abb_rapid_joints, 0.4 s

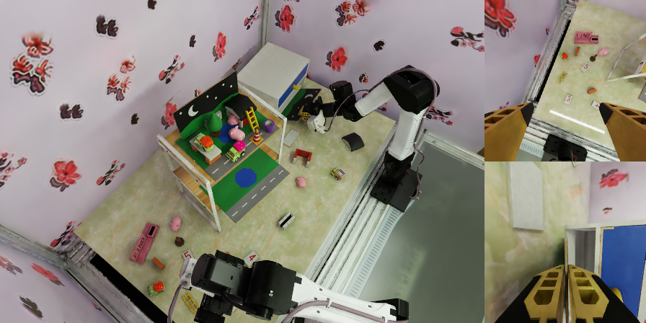R joints -20 104 35 34 -38 -104, 408 -349 48, 82 34 -46, 48 2 88, 3. L joints 19 68 81 -73 0 0, 251 395 271, 47 17 -86, 35 -94 0, 93. Camera 119 448 1024, 31 -42 -86, -81 -59 0
T_ROB_R: MoveAbsJ [-20.3,104.2,35.3,33.7,-37.6,-104.3], vmax, fine, tool0;
T_ROB_R: g_MoveTo 3.3;
T_ROB_L: MoveAbsJ [19.3,68.0,81.3,-72.8,0.5,0.2], vmax, fine, tool0;
T_ROB_L: g_MoveTo 93.0;

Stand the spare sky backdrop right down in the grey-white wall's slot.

T_ROB_R: MoveAbsJ [-22.0,91.1,32.9,17.6,-39.4,-105.8], vmax, fine, tool0;
T_ROB_R: g_MoveTo 0.0;
